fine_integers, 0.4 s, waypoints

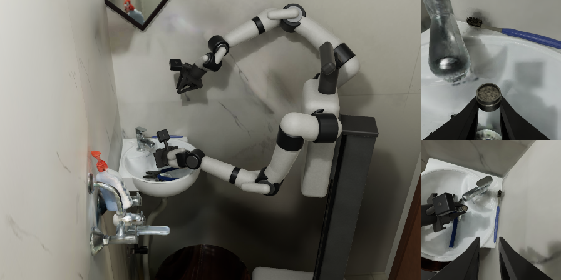R 520 -107 283, 64 0 -77, 32 -91 27, 19. L 601 -61 2, 54 -73 -41, -80 -60 0, 21. Camera 159 1513 1181, 12 -82 -56, -99 -15 0
52000,-10666,28267,27560,6067,10042,1869,60117,-6091,235,20542,-10263,13201,2059

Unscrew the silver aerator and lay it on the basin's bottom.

51999,-10679,28181,27552,6065,10023,1990,57792,-7449,-765,23094,-9921,11933,0
